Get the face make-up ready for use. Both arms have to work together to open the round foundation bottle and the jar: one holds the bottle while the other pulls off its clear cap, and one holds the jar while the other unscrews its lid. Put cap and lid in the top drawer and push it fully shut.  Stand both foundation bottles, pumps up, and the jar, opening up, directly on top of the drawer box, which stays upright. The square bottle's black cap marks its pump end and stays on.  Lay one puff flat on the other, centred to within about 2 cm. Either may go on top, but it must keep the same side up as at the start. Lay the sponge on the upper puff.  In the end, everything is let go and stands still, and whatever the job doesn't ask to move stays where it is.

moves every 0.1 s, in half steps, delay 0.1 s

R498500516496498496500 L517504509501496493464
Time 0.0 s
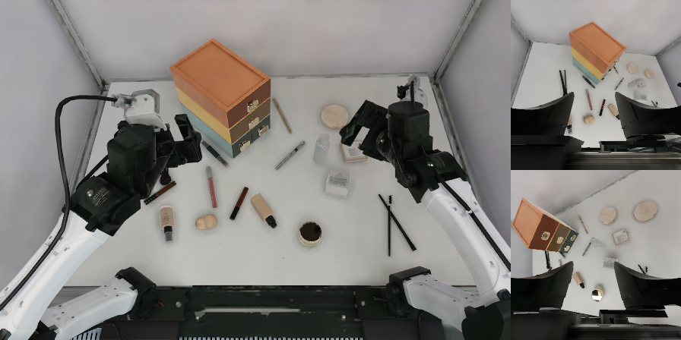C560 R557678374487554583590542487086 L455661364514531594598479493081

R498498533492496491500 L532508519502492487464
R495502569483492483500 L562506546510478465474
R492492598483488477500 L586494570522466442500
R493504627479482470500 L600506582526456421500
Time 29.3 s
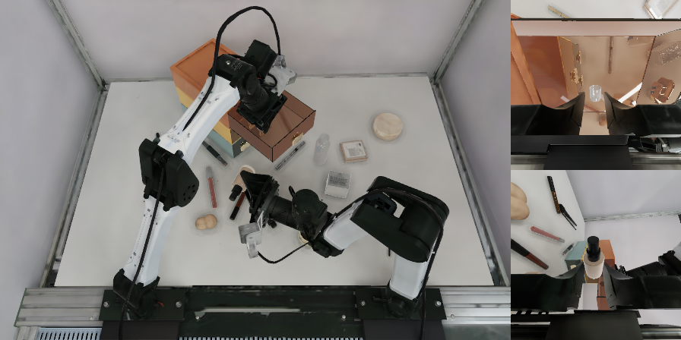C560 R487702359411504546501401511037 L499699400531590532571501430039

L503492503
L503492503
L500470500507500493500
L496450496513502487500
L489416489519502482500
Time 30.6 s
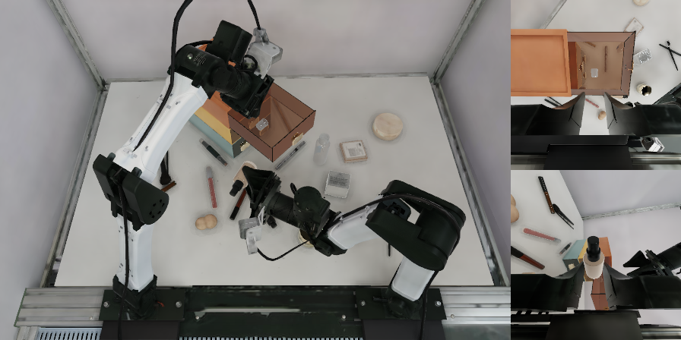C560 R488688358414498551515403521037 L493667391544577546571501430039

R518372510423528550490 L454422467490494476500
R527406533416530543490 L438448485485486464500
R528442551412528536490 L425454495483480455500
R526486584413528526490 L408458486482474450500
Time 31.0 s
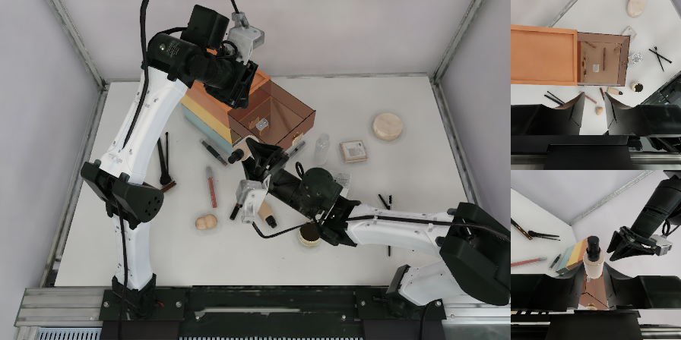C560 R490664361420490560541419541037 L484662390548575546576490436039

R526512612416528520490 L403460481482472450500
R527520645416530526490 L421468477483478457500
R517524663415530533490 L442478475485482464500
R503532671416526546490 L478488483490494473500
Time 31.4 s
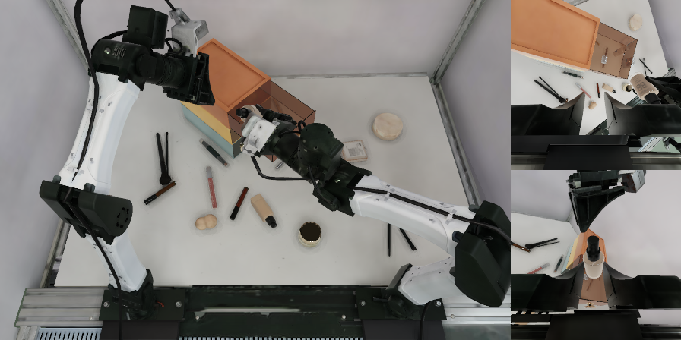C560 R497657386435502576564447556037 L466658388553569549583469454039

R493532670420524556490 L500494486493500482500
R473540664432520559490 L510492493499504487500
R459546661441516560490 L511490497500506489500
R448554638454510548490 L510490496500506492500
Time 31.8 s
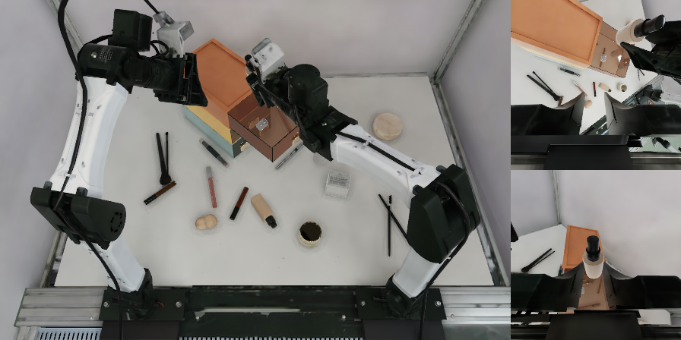C560 R495658414445508583581483556037 L466658387555568548582465455039

R445558615466506536490 L507492496500504492500
R450554580477500522490 L506492497500504494500
R456542558484498515490 L501494499
R470528532490496510490 L499496499
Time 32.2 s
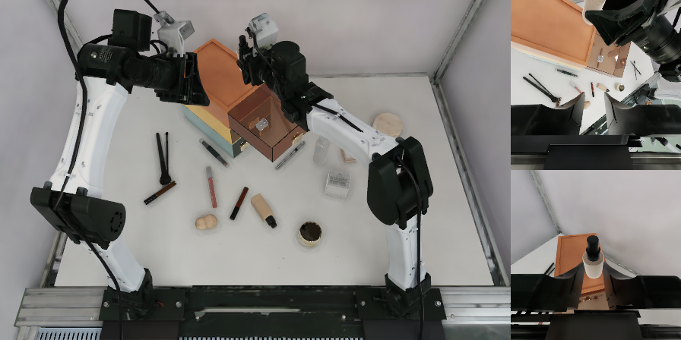C560 R490665427446511584584497554037 L467658386558567547580463454039

R480516517493496507490
R487512507496496504490
R489510506
R490512504
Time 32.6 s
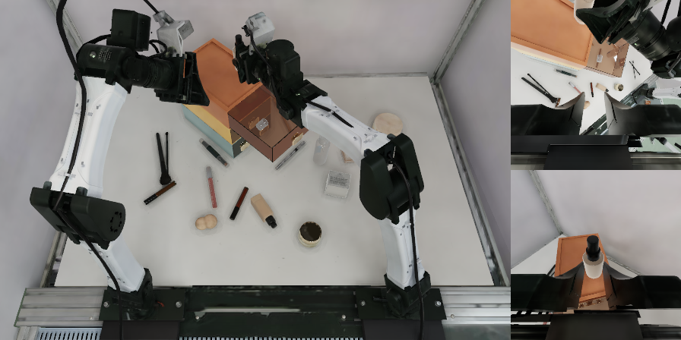C560 R488666428445510583584500555037 L466658386558566547580462454039

R491510506
R491512506
R494512506
R497510503
R501506501
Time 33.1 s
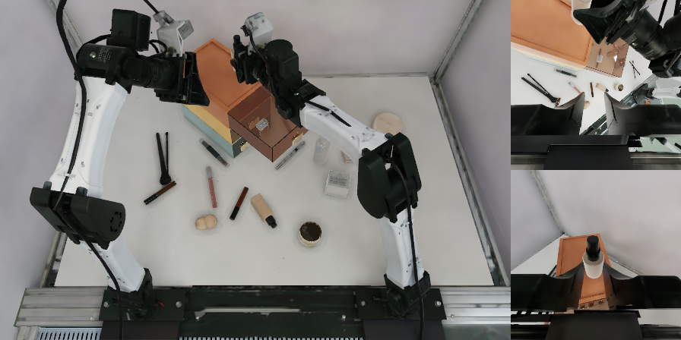C560 R487667429444511582583501556037 L466658386558566547580462454039

hold
hold
hold
hold
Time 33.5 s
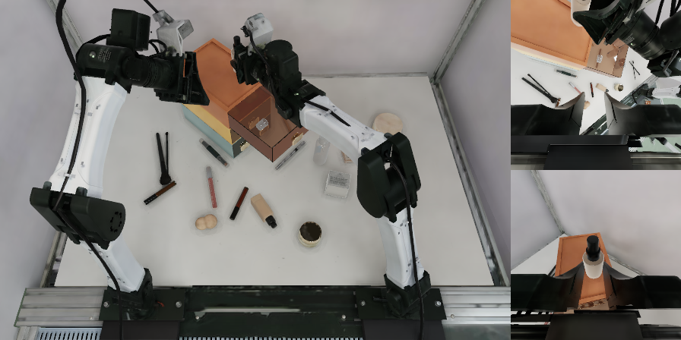C560 R487667429444511582583501556037 L467657387559566547580462454039

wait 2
R500508500
R500518503503502503490
R501532504504502504490
R501548504506502503490
R503552503
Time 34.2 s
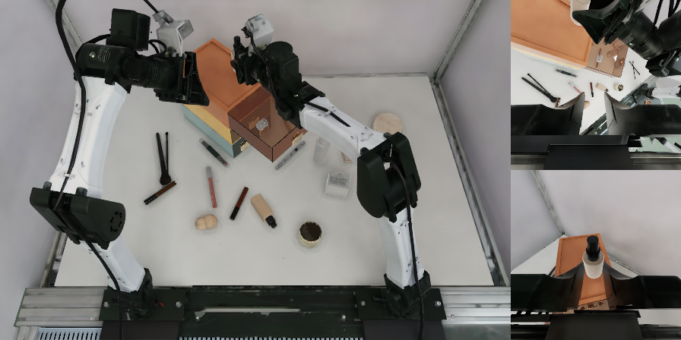C560 R487671429444510582583501556037 L466657386558566547580462454039

R503544503506502503490
R503532506506502503490
R501528504
R501524504
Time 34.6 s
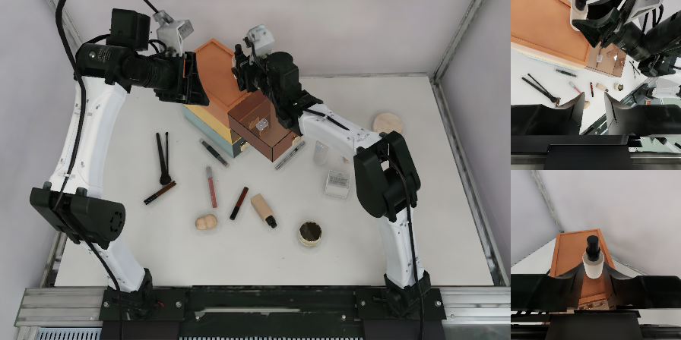C560 R487674429444508583583501556037 L466657386558566547580462454039

R503524503
R503524503
R503526503
R504528501
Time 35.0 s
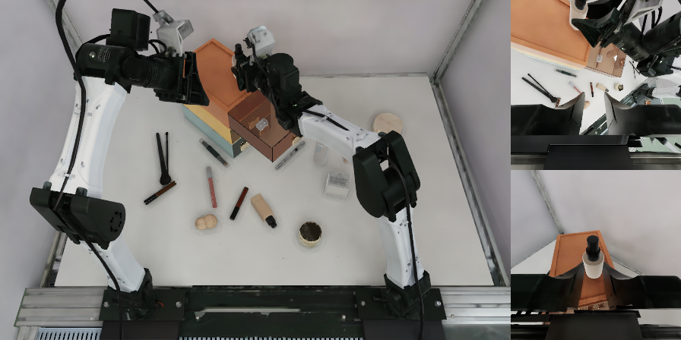C560 R487673429444506583583501556037 L466657386558566547580462454039

R504528501
R504526501497500497526
R503516503499500499526
R501504501500500500522
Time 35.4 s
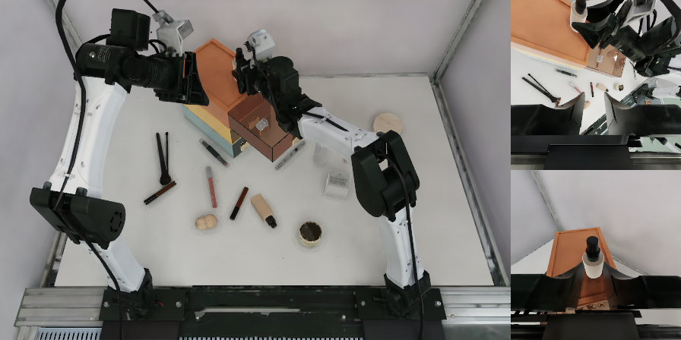C560 R487675429444506583583501556060 L466657386558566547580462454039

R500506500
R500512497
R500514497
R499514496
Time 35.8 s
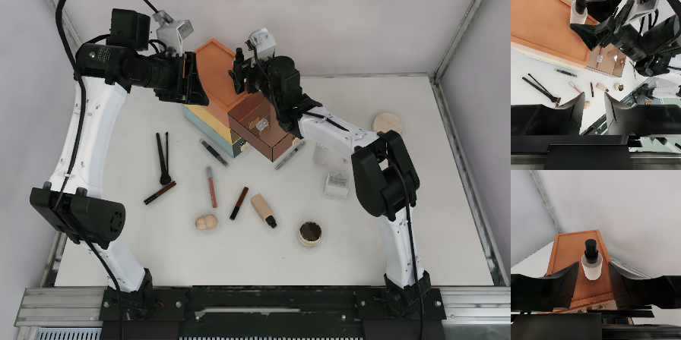C560 R488675430445505583583501555061 L466657386558566547580462454039

R499510499
R499508499
R507486485
R517464469500500500500
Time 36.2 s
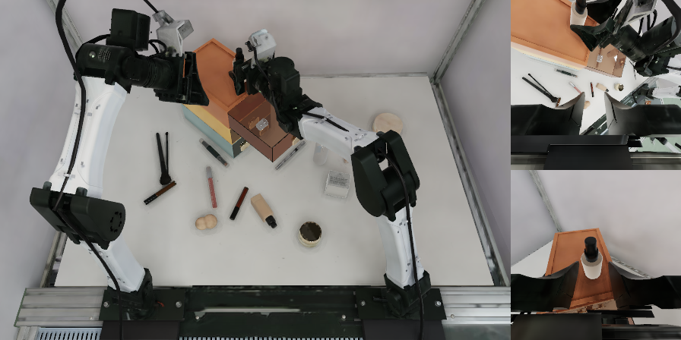C560 R488677429445507583583501555061 L466657386558566547580462454039

R539450440496502499514
R559420411496504499514
R579414375477514500511
R591426352458524502500
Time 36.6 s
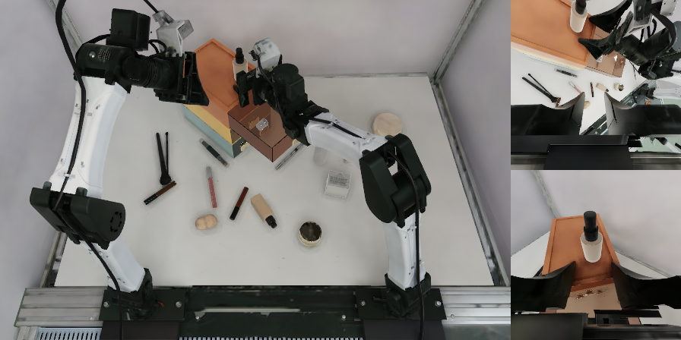C560 R497675417447518583584503553075 L466657386558566547580462454039

R595458340441536502500
R589494331431542501500
R588530327427544494500
R598550326425544489500
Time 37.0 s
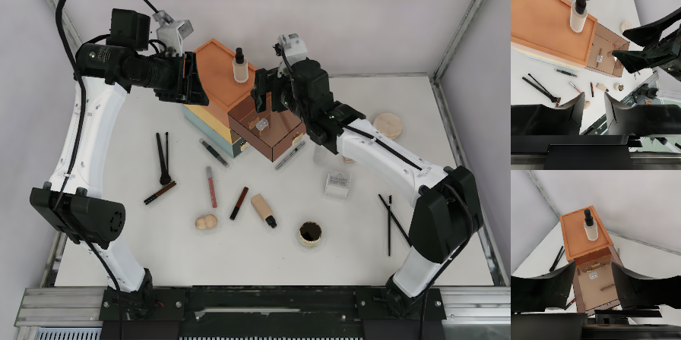C560 R508668394459539582591518537075 L466657386558566547580462454039

R606558326428544484500
R612558323431542478500
R606562326431536475500
R601566328431530472500
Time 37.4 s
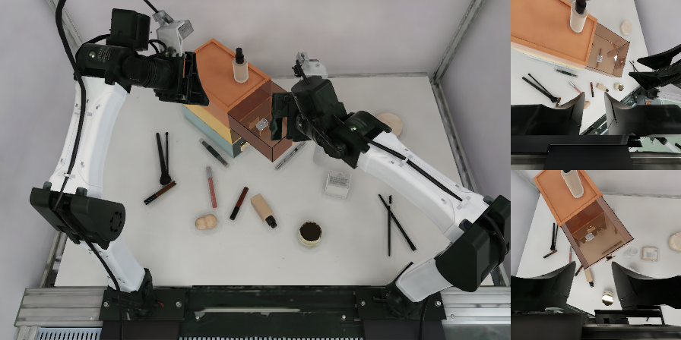C560 R519674373473564572596519518075 L466657386558566547580462454039

R586578340430532477500
R574584347427534482500
R554592363425544489500
R541602373424550494500
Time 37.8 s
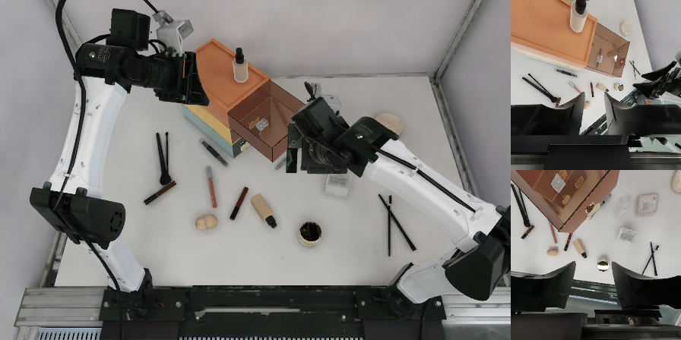C560 R528686354489586549599514498075 L466657386558566547580462454039

R527602387426556496500
R518604398429560496500
R511598422442556498500
R508592442456550498500
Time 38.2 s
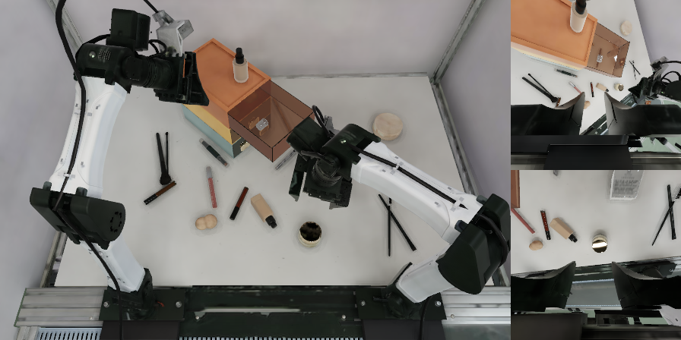C560 R531702341499598519595507470075 L466657386558566547580462454039

R506578460470536498500
R506566477482526498500
R503538489492516500500
R501518496497510500500
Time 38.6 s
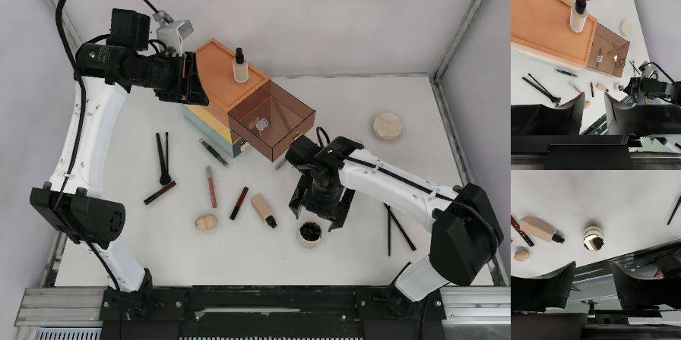C560 R532714336502600507590501457075 L466657386558566547580462454039

R501504496
R506500494
R509500492496502496500
R511500489496502496500
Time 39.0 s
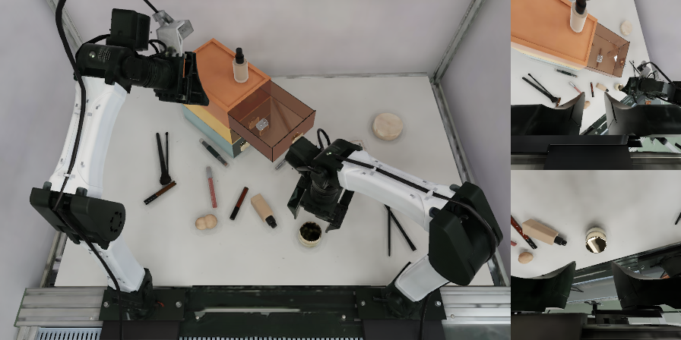C560 R530714337501600508589503455075 L466657386558566547580462454039

R511500489496502496500
R511500489496502496500
R510500490
R506498494
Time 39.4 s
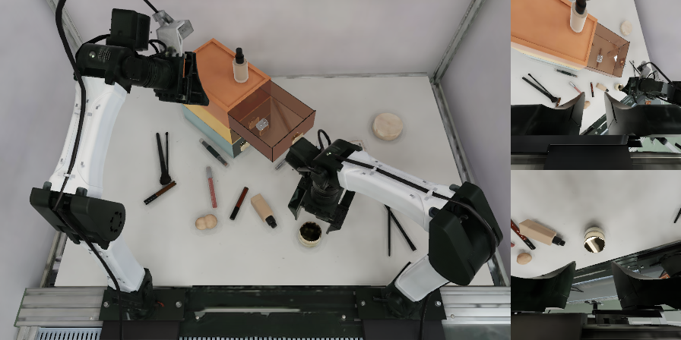C560 R531715336502600507589501454075 L466657386558566547580462454039

R503498497
hold
hold
hold
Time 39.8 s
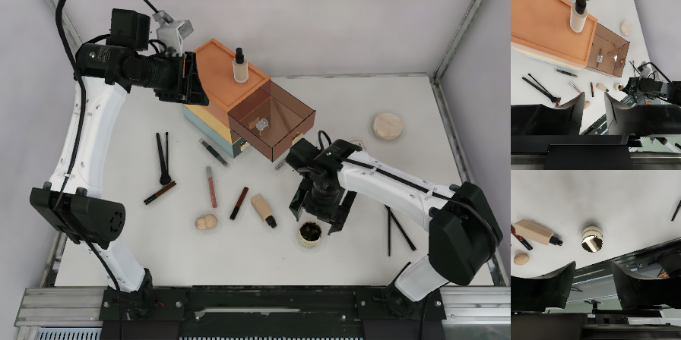C560 R532715335503600506589500454075 L466657386558566547580462454039

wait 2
R497516506
R496536507
R494560511
R491574514
R489572517
R488562520
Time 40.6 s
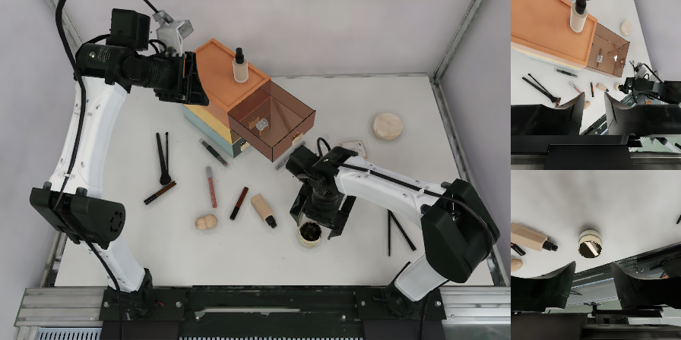C560 R533724334504600504589498454075 L466657386558566547580462454039

R488546520506498503500
R490536518504498504500
R491526514
R494518511
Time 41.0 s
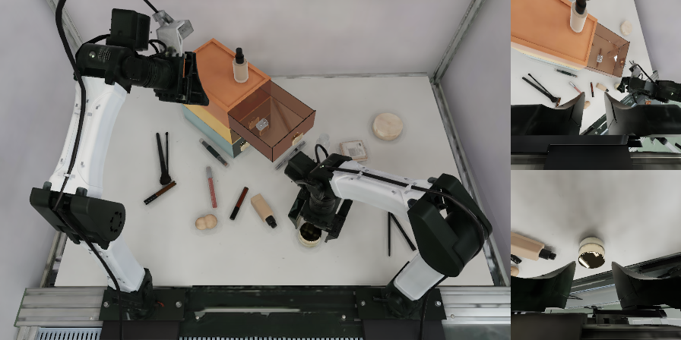C560 R532729336503600505588500453075 L466657386558566547580462454039

R494512508
R497510506
R499510504
R499510504
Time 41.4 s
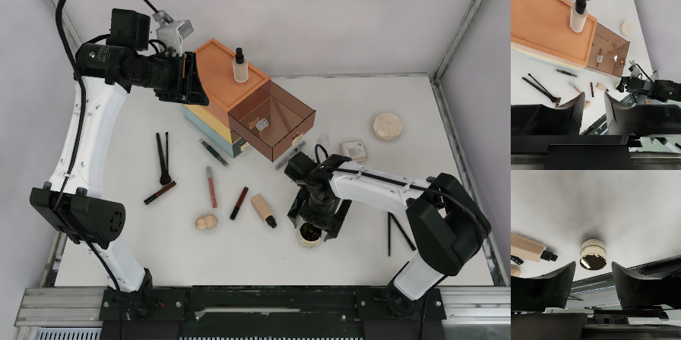C560 R531729336502600506588501453075 L466657386558566547580462454039

R499510501
R499506501
R500502500500498500464
R500500500500498500464
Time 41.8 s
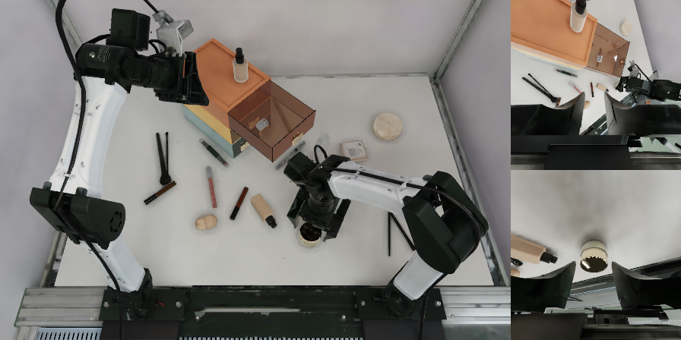C560 R531730337503600506589500454066 L466657386558566547580462454039

R500500500500500500474
R500500500500500500486
R500500500500500500486
R500500500500500500486
hold
R500498500
hold
R500496500
R501464499
R503432494
R506380492
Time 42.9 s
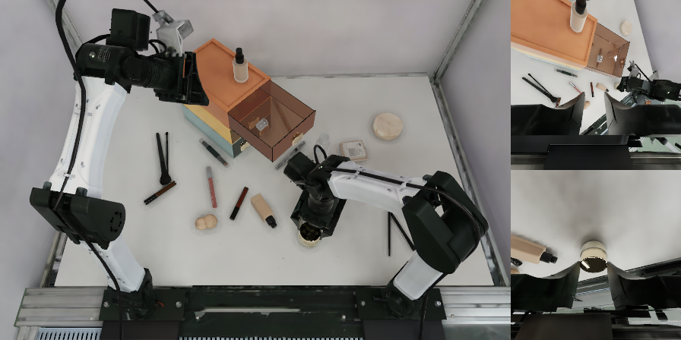C560 R532728336504600504589498454055 L466657386558566547580462454039

R507334490
R501338501506514509490 L516502496508500506540
R504368507503526509490 L530506490515500510540
R510414518494548508490 L555496499542492515529
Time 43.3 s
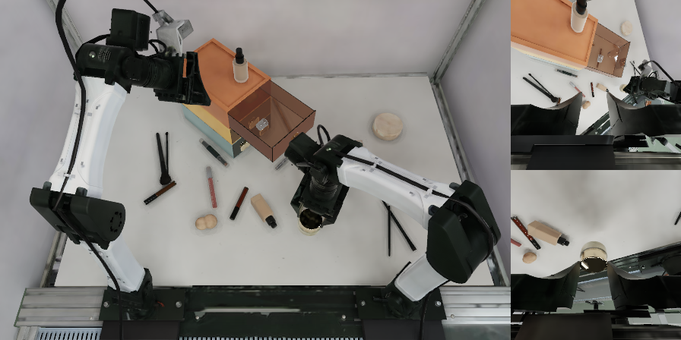C560 R531707339499600509586505450055 L468659386556567549581466452078

R508440534489564508490 L575480508568484518500
R507442555490580513490 L592474497582474509500
R504442569490590515490 L599466490588466498500
R509436575493596518490 L599486473574456478500
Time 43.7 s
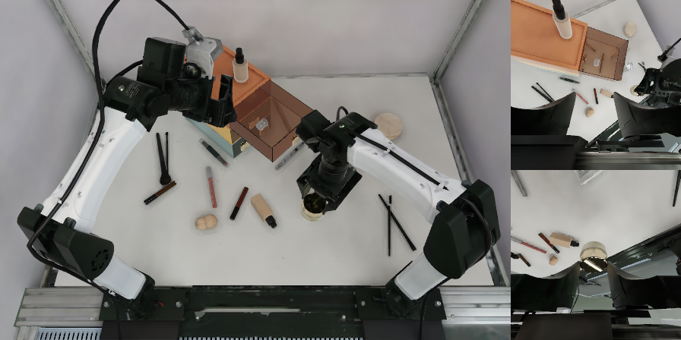C560 R533702347498600505567505426055 L482661378551557565583488445079

R515434575493598518490 L598500463563450461500
R516450571494588517490 L595528457546446447500
R516468565494578514490 L595544451535448435500
R511488551493560510490 L591556453530458442500
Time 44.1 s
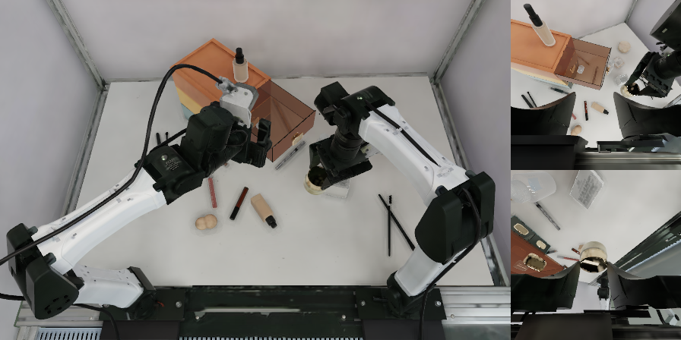C560 R537696359494600506530507405055 L500671365548535581587490453079

R508498543494546508490 L587560454530470451500
R500494528497530508490 L578558463537484469500
R496486516501520507490 L570562463541494485500
R490480510504512507490 L557564464544502505500
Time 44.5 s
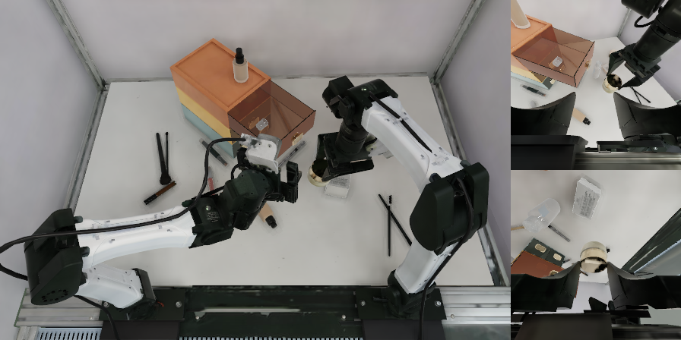C560 R539698363494600502513503401055 L514686355548518586588486454079

R489478508504508507490 L548562464545506517500
R489478508504506507490 L538556476541508524500
R489478508506506506490 L528556486536506529500
R490480507504504504490 L521538507528504520500
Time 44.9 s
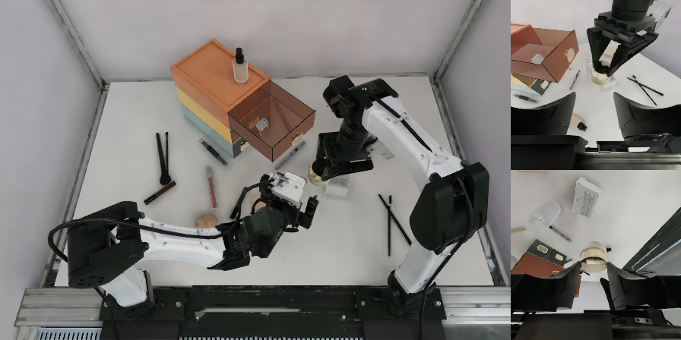C560 R538697364493600503511504401055 L523699350553509585584508447079

R496486504 L518524519521500513500
R499490501 L510510516514500506500
R500496497 L508500509508500500500
R501498496 L504490507506500497500
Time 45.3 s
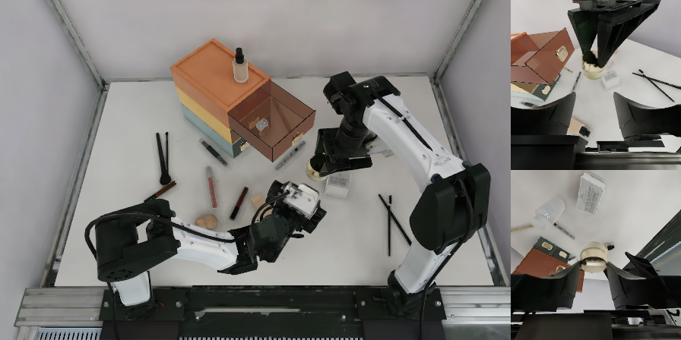C560 R538696365492600505509506401055 L525702351553507585583517447079

R501500496 L503492506
L503496506
L504496504
L503498503
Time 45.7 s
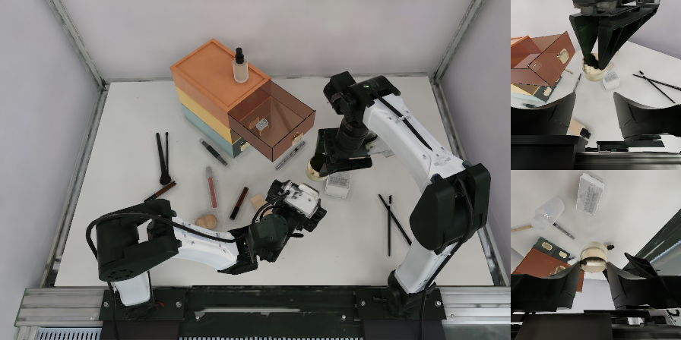C560 R538696365492600504509505401055 L525701352553505585583516447079

hold
hold
hold
hold
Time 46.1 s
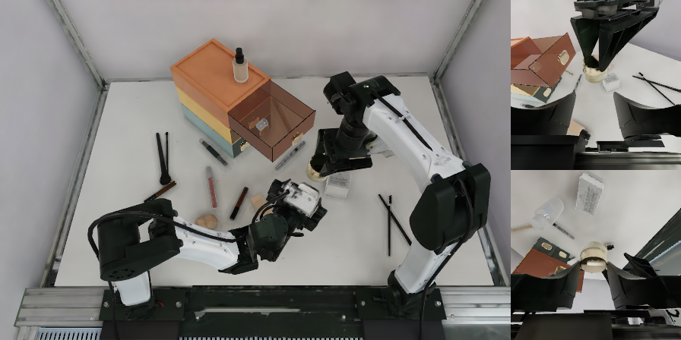C560 R538696365492600504509505401055 L525700352553504585583516447079

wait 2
L511502517
L524500533
L536500554
L542502560
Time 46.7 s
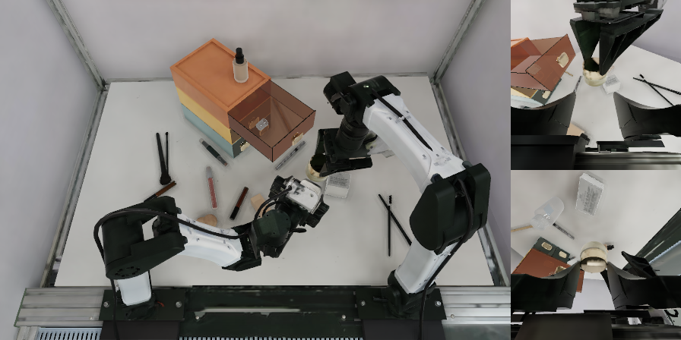C560 R538696365492600504509505401055 L528700356552503585584515448079

L538508553
L529514541497504506500
L522516526496504507500
L517514517496504507500
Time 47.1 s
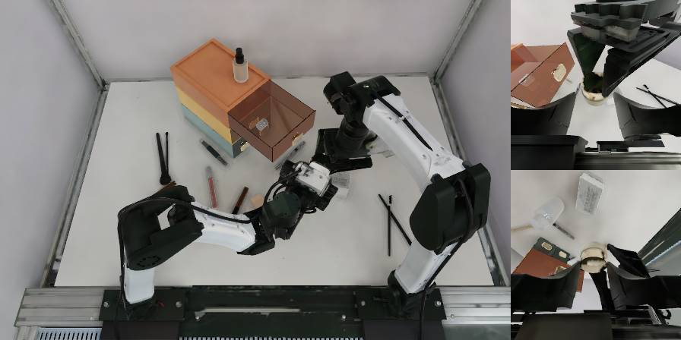C560 R538696365492600504509505401055 L533699366552502586585514448079

L510512507496502507500
L504514501497502506500
L500516497497502506500
L500514497497502506500
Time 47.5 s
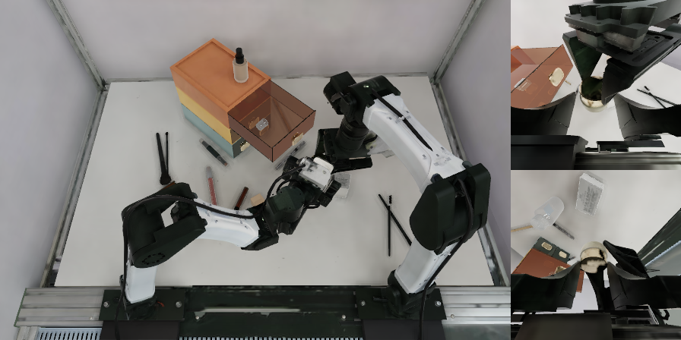C560 R538696365492600504509505401055 L534700366552503585584514448079

L500512497497500506500
L499512499
L499510499
L499506499
